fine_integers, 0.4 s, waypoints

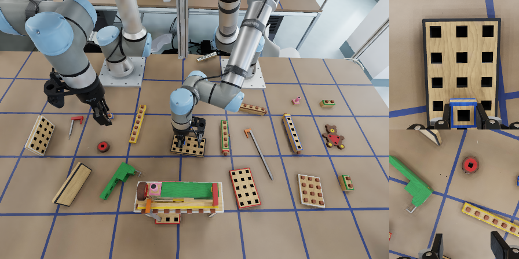R 510 -251 273, 0 0 -100, -94 -35 0, 58. L 494 4 42, 0 -1 -100, 99 -15 0, 31. Camera 869 24 809, -50 5 -87, 2 100 4
51048,-25070,27265,25759,-17965,23,5850,49393,374,4190,23772,20463,-137,3082

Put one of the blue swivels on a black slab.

51054,-25084,27270,25756,-17964,30,5849,49396,371,3620,23766,20468,-142,19
